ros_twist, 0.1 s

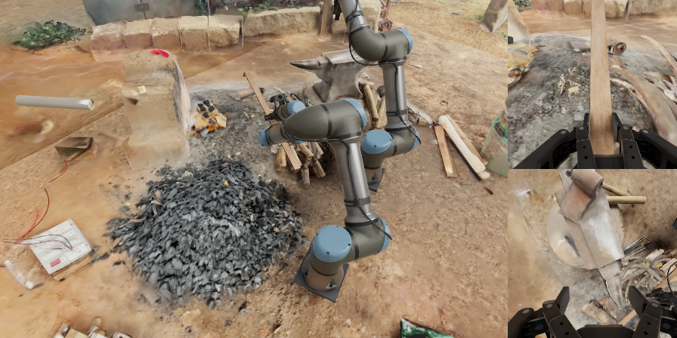R 415 -803 664, 1 4 -100, -41 91 3, 87. L 550 -361 271, 63 -45 -63, -58 -81 0, 36. Camera -45 898 1289, 34 -61 -71, -87 -49 0

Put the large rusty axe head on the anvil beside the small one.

right_twist: {linear: {x: 0.268, y: 0.023, z: -0.192}, angular: {x: 0.02, y: -0.13, z: 0.36}}
right_gripper: {position: 0.088}
left_twist: {linear: {x: 0.000, y: 0.000, z: 0.000}, angular: {x: 0.00, y: 0.00, z: 0.00}}
left_gripper: {position: 0.000}
